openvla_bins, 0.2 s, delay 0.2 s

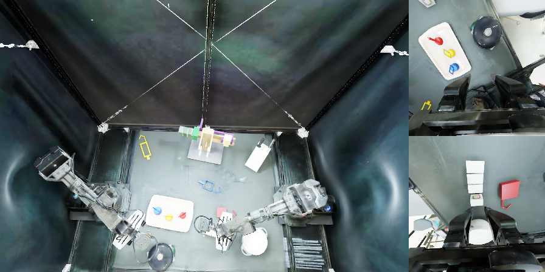R 91 451 1070, -1 44 90, 24 -87 43, 26. L -284 415 992, 15 53 83, -55 75 -38, 50. Camera 1227, 3 -44 -90

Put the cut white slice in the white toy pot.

128 128 128 128 128 128 107 128 128 128 128 128 128 204
